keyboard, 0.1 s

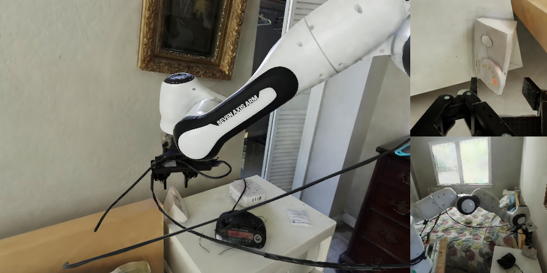R -78 387 646, -7 96 29, -97 0 -23, 59. Camera 492, 1 33 94, 100 -3 0

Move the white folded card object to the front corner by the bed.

> f9 w3 x1
